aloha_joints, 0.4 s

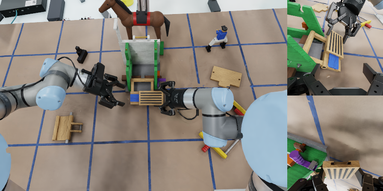R joints 92 -59 133 -193 -48 95, 494 -43 37, 32 68 -65, -91 4 -41, 64. L joints -83 -113 -117 -61 38 101, 493 91 77, -12 -81 -58, -98 0 21, 87. Camera 175 -20 791, 40 4 -91, -2 -100 -5
[-1.449, -1.975, -2.040, -1.060, 0.668, 1.759, 1.00, 1.607, -1.029, 2.327, -3.366, -0.837, 1.663, 0.73]

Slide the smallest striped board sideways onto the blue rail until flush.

[-1.449, -1.975, -2.040, -1.060, 0.668, 1.759, 1.00, 1.619, -1.023, 2.319, -3.374, -0.842, 1.678, 0.28]
